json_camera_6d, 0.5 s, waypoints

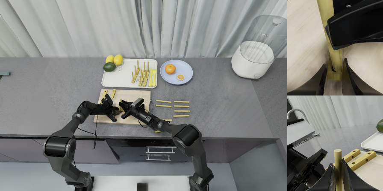R -122 44 992, -82 -46 34, 55 -46 70, 8. L -147 91 1036, 60 10 79, 51 72 -48, 18. Camera 942, -3 -56 -83
{"right": {"position": [-0.122, 0.044, 0.992], "rotation": [0.167, -0.761, -0.627, 0.545, -0.459, 0.702], "gripper": 0.008}, "left": {"position": [-0.147, 0.091, 1.036], "rotation": [0.618, -0.689, -0.379, 0.507, 0.717, -0.479], "gripper": 0.018}}

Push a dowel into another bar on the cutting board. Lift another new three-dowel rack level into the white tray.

{"right": {"position": [-0.122, 0.051, 0.998], "rotation": [0.149, -0.760, -0.633, 0.549, -0.469, 0.692], "gripper": 0.000}, "left": {"position": [-0.147, 0.091, 1.036], "rotation": [0.618, -0.689, -0.379, 0.507, 0.717, -0.479], "gripper": 0.000}}
